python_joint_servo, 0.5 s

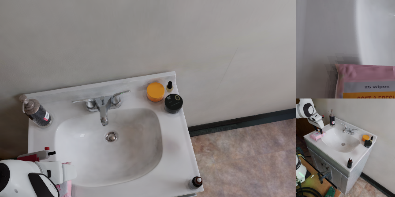R joints -41 -10 71 -157 -1 160 78, 382 183 53, 15 -8 -99, -4 -100 7, 74. Camera 169 -103 949, 44 -9 -89, -22 -98 0
arm.servo_j([-0.712, -0.170, 1.236, -2.737, -0.023, 2.796, 1.369])
arm.gripper.move(0.074)

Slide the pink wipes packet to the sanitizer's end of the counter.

arm.servo_j([-0.640, 0.298, 1.043, -2.409, -0.708, 2.608, 1.824])
arm.gripper.move(0.068)
